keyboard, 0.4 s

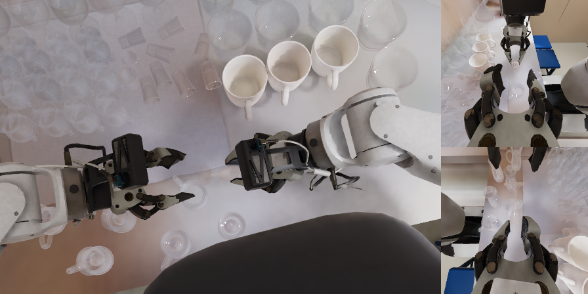R 23 827 129, -82 55 -18, -22 0 98, 23. L -57 765 111, 93 30 20, 21 -1 -98, 48. Camera 971, 0 98 20, 100 0 0

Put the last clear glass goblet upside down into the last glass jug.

R> x23 L> d7 f3 l1
